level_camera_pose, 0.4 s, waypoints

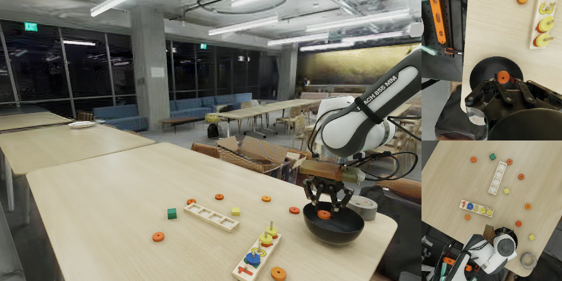R 340 399 633, 0 100 -3, -81 2 59, 36. Camera 485, 0 26 97, 100 2 0
R585600408500600497419502559036

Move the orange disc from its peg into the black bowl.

R593609414500600500418501558016
